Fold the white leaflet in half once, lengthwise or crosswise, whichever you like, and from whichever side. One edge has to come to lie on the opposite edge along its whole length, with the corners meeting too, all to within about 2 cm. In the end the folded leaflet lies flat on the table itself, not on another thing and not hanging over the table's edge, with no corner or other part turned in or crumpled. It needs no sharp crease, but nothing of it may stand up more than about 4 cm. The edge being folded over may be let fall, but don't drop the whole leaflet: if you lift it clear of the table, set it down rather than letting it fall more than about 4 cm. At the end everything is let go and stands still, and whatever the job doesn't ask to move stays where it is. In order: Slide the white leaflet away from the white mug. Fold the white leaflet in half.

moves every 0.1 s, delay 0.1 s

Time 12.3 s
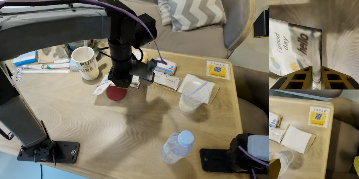C557 R596564333501589545600503492094 L493605322500600500483500401008

L496501466499497501493
L493503460
L496501469
L496502471500498499493
L496505468500498499493
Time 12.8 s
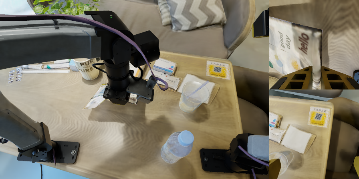C557 R596564333501589545600503492094 L491605307499600499483499402008

L494507461499499500493
L498504472
L497510475500499499493
L495518474500499500493
L494521473500500500493
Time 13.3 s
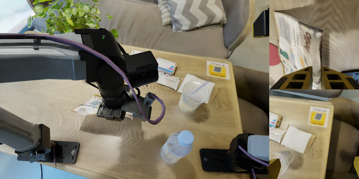C557 R596564333501589545600503492094 L488607294499600499480499402008

L496526476500501499493
L498531481500501498493
L499532483500501498493
L501534483500502498493
L502535484500503496493
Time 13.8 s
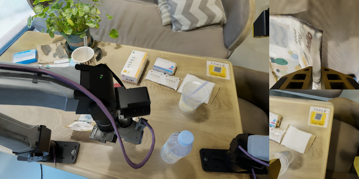C557 R596564333501589545600503492094 L482620283495600499475497403008

L502536485500503496493
L505534489500501496493
L509532493500499495493
L511527497500498496493
L509524498
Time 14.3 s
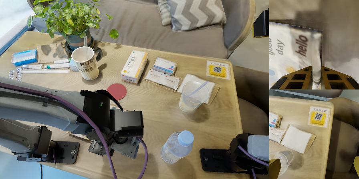C557 R596564333501589545600503492094 L480632278498600499471498404008

L508516499500499499526
L506510499500499499527
L504507500500499500520
L501507500
L499507500
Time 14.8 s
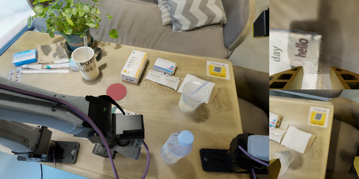C557 R596564333501589545600503492094 L482634278501600499472499404034

L499507500
L500489501500492502500
L502470502500484501500
L506466504500478500500
L508470506500475499500
